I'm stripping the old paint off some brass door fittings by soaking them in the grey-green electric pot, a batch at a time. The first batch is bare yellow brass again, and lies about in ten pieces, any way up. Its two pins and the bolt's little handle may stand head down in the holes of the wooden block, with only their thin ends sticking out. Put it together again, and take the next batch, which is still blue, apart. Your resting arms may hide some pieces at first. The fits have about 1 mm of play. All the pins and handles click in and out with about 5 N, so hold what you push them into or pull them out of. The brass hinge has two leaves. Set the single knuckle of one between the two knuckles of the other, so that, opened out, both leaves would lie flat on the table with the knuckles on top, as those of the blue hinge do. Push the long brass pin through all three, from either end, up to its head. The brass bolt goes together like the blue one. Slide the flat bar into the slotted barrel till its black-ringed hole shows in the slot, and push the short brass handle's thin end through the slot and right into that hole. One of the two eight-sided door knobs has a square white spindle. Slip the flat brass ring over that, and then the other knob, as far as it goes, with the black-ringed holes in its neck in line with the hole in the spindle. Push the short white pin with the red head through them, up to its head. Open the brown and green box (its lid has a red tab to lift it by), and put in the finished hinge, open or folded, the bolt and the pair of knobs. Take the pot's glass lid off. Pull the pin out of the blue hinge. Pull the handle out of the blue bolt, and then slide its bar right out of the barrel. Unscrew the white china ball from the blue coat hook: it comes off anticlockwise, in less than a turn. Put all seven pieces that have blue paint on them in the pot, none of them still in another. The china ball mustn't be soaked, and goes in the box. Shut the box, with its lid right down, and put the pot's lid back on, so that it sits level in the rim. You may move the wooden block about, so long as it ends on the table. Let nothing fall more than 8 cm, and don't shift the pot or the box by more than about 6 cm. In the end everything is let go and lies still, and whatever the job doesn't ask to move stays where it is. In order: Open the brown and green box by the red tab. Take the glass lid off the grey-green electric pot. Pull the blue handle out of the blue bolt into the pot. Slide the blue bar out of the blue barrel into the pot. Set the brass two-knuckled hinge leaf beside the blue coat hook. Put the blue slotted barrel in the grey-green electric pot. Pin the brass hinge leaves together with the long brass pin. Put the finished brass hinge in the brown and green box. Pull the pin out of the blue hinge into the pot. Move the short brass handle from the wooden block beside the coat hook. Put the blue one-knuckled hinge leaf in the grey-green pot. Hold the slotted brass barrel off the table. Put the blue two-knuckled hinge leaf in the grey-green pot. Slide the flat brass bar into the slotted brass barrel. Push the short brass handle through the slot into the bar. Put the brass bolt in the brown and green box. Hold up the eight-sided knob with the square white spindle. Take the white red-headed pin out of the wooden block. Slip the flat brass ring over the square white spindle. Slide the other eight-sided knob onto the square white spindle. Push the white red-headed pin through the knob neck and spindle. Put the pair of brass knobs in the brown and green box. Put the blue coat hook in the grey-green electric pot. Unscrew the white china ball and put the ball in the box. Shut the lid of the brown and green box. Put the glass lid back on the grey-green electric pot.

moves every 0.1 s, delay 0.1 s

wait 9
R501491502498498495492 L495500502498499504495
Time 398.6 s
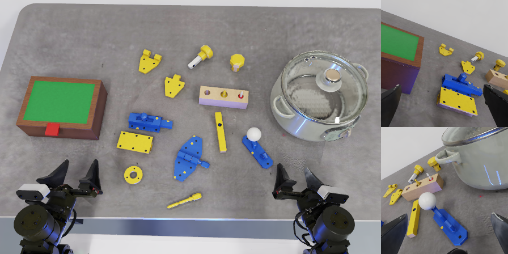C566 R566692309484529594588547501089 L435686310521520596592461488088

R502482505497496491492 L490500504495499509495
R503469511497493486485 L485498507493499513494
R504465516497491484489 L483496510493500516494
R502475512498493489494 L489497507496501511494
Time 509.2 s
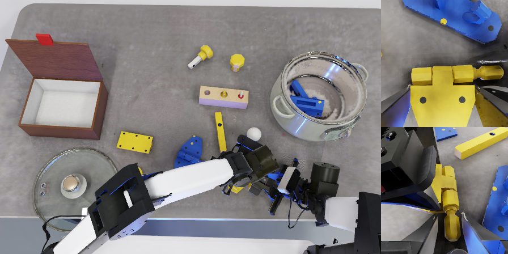C566 R548719310427553544552500585026 L537718311518594528585499448064

L500480500
L502467501
L506457502502500497490
L507453499502500497490
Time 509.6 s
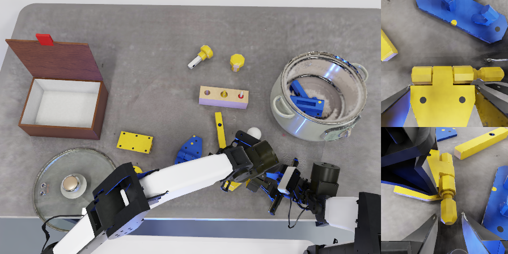C566 R548719310427553545552500585026 L535712312514595527586502449064

L505454498
L500456495
L497457494
L487462498501504498490
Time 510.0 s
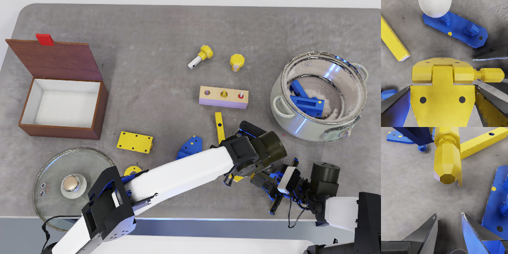C566 R548719310428553545552500585026 L535699311514595528586502449064

L479468502501506499490
L472479508501509500490
L471487512501510500490
L471490514501511499490
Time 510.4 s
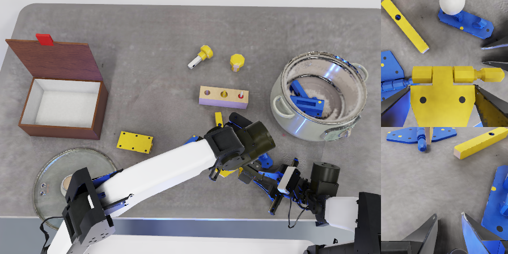C566 R548719310428553545552500585026 L524688312514595528582505443064

L473490515502512498490
L475490513502513498490
L475491514502513498490
L486492510501509497490
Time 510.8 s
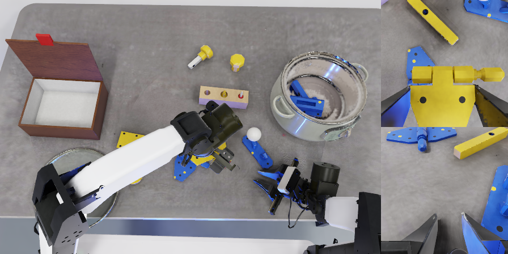C566 R548719310428553545552500585026 L509687319513596526575508434064

L486491510502509497490
L481491511502511497490
L473490514502512498490
L484491512502509498490
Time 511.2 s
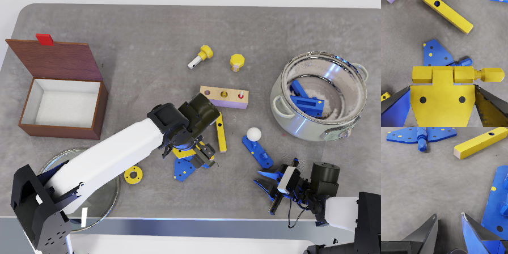C566 R548719310428553545552500585026 L499687322514596525567509426064

L485492511502509498490
L482492510501511498490
L474491514502512498490
L482491511503509498490
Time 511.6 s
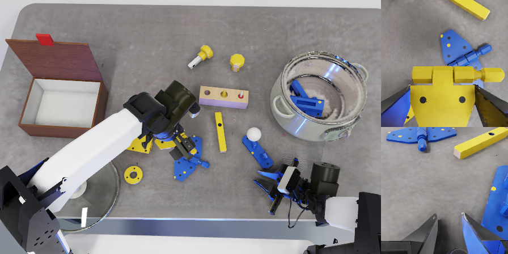C566 R548719310428553545552500585026 L489686327515596524559511420064

L484492510502510498490
L482491511502512497490
L473491515502512498490
L482492511502509498490
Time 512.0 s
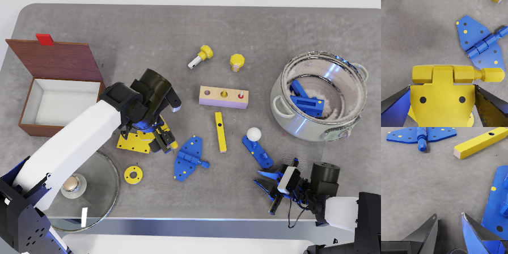C566 R548719310428553545552500585026 L480685331516596523551512415064

L484492510502510498490
L482492510502512497490
L474491514502512498490
L484491511502509498490
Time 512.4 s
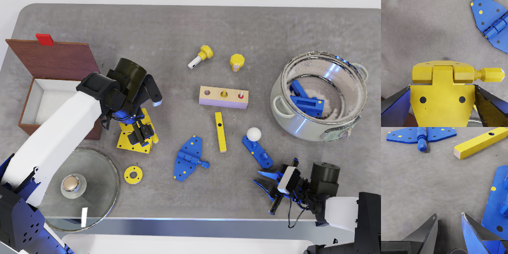C566 R548719310428553545552500585026 L469684335515596522542514410064

L485491511502510498490
L482491513502512498490
L474491517503512498490
L484492513503509498490
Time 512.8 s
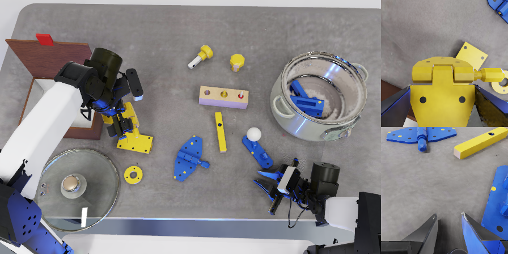C566 R548719310428553545552500585026 L456683341514597520532515406064

L485493512502510498490
L482492513502512497490
L474491517503512498490
L484492512503509498490
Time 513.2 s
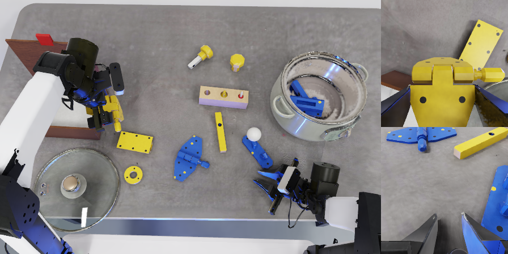C566 R548719310428553545552500585026 L445682345515597519522516404064

L485493512503510498490
L482492514502512498490
L474492518503512498490
L483493512502509498490
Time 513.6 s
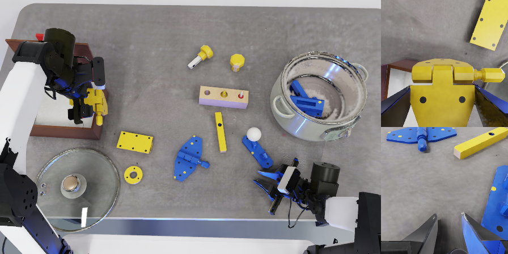C566 R548719310428553545552500585026 L436681349514597519513517402064

L485494512502510498490
L481494514502512498490
L477495516503512498490
L481503513503510498490
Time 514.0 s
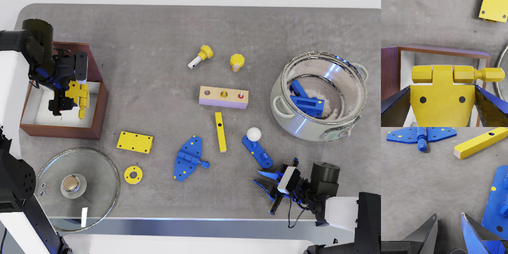C566 R548719310428553545552500585026 L424680355514597517501518402064

L488509512503509498490
L502519510503507497490
L511525508503505496490
L518528506503503496490
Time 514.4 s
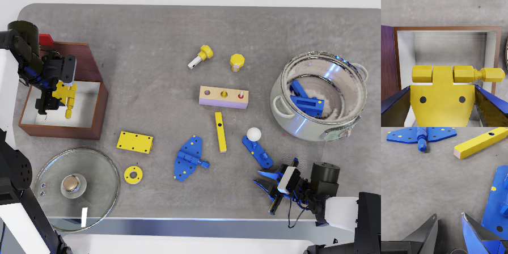C566 R548719310428553545552500585026 L417687357513598516493517402064

L520526507504502496490
L518521507505501496490
L516516507505500496490
L512506507504500497490
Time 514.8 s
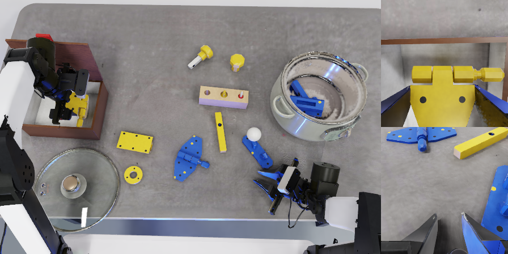C566 R548719310428553545552500585026 L421699356515598515491517402064

L509499506503500497490
L499500504
L493501505
L489502506
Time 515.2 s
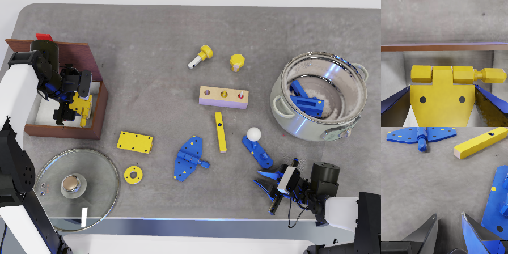C566 R548719310428553545552500585026 L422700357516597517491519402064

L483503507
L483505508
L484507508
L486509508502502498490
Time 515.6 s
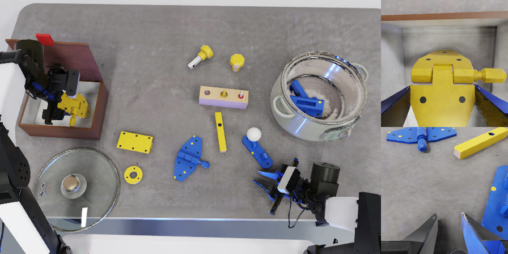C566 R548719310428553545552500585026 L413701358515597517493518402064

L490509507502503497490
L490508507503502497490
L492508509503501496490
L497505508503501496490
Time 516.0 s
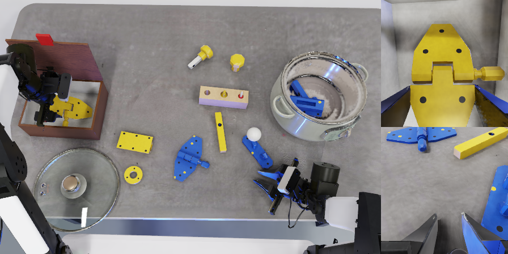C566 R548719310428553545552500585026 L406706358514598516492517402064

L500505507503502496490
L501504507503502497490
L502506507503502497490
L502505506502501496490
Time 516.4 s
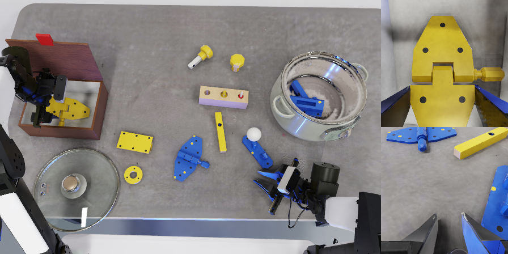C566 R548719310428553545552500585026 L403708359514598517492518402064

L503503506502501496490
L503502506502501496490
L502501507503501497490
L501500507503501497490
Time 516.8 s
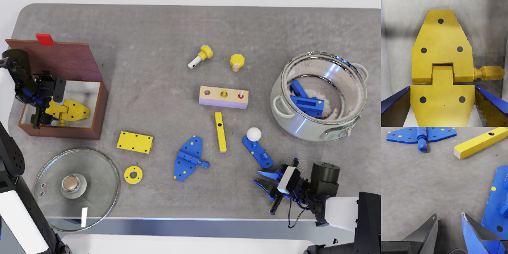C566 R548719310428553545552500585026 L402711359515598516491517402064

L503499507503501497490
L505498506503501497490
L506497507503501497514
L506497506503501497510
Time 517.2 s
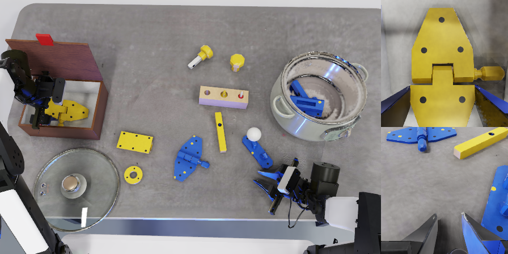C566 R548719310428553545552500585026 L401712359514598516491517402064

L506497505502501496508
L506497505502501496500
L505498504502501497500
L503500502
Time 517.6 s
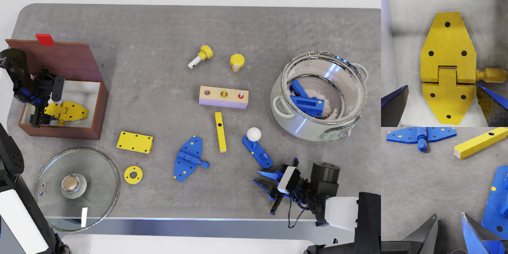C566 R548719310428553545552500585026 L401711361516597518491520402073

L502500501
hold
hold
hold
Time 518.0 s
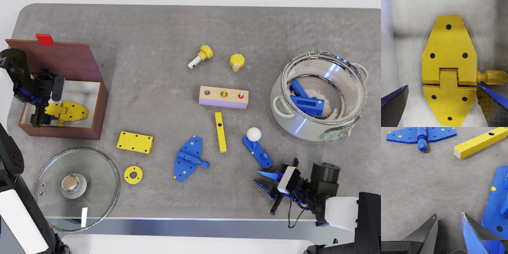C566 R548719310428553545552500585026 L402711361518597519491521403073

R505497497 L500487500
R511494494 L500475501
R512492491 L500464500501500501500
R509492489498497500500 L500459499502500501500
R507493490498497500500 L500463499502500501500
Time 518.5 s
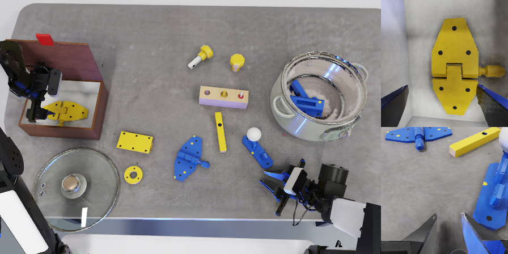C566 R552717309429553546554499584026 L401703362517596520491522403073

R501495494496497499500 L500464499504500502500
R497497498495496498500 L500463498506500502500
R496497501494496497500 L499458500509499503500
R490499503492496494500 L500457501510499503500
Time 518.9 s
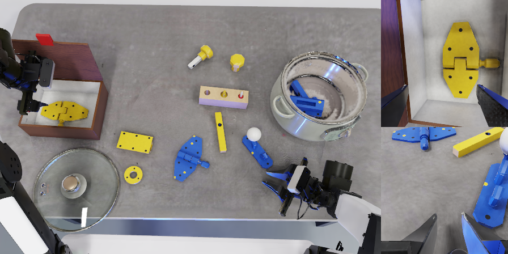C566 R553714308428557541550501586026 L401689362515595526491528404073

R484501505490495491500 L501458500510500503500
R483501508490496490500 L502459499510500504500
R477499510490497489500 L510462499510498503504
R471497510490497487500 L516466499509496503500
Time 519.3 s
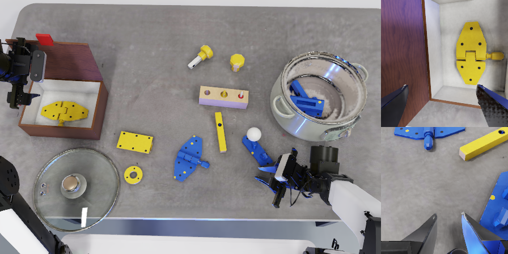C566 R546714311433568530544504590026 L402675362512592537489539408074

R475496508492498489500 L516475500507495502500
R475495505494500489500 L521486499504493500500
R471493502495500489500 L527492499503491499500
R467490503497500488500 L534494500503490499500
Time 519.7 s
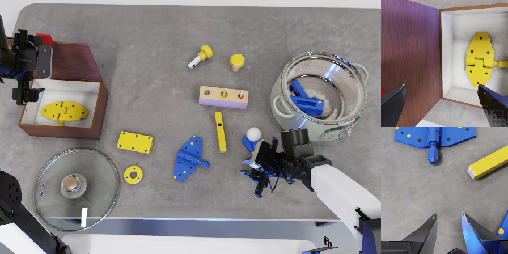C566 R535711315442579521540505592026 L410667361509589544493545411076

R470493502498501490500 L535494500503489499505
R473496501499502492500 L535495498503488498505
R475497501499502493500 L536496497504488497500
R484498501500501495500 L522495498504491498500
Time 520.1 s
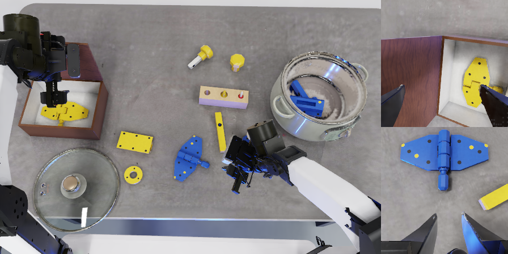C566 R523708316451585520539501592026 L425667360507588546503546411081

R490503501500501497500 L521495497504490497500
R492508502 L527496495505489497500
R488509503 L535495493506488496500
R491505504 L523494497505491497500
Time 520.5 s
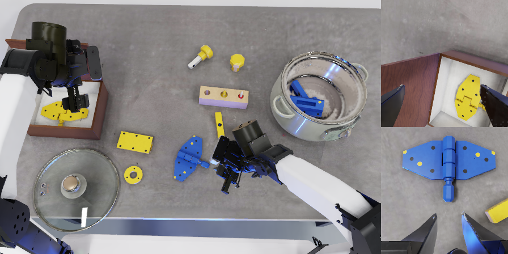C566 R518710316455587519539500592026 L436667357505587550514549414081

R496501503 L520494495505490496500
R499499503 L526495491506489494500
R499500502 L534494488507489493500
R499500502 L522493494506492495500
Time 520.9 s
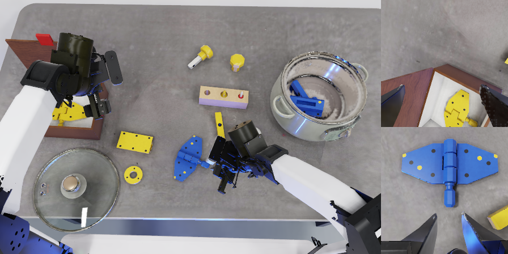C566 R517711316455587519539500592026 L445667354504585552523550417081

R499500502 L519493493507490494500
L525494488507489492500
L532492485508488491500
L532492484509488489500
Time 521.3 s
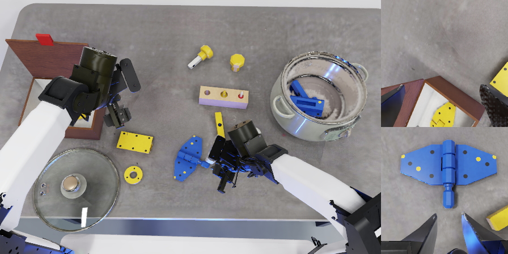C566 R517710316455587520540500592026 L457667348506581558536552422081

L529493482509487488500
L525492484508488488500
L525491483508488487500
L525492480509488485500
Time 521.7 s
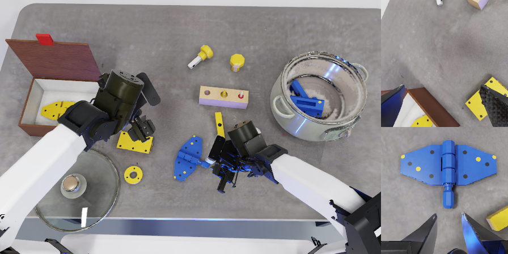C566 R517710316455587520540499592026 L469667340510577563550551430081

L521492483508490487500
L519491482507489485500
L520491479508488483500
L516491483507491486500
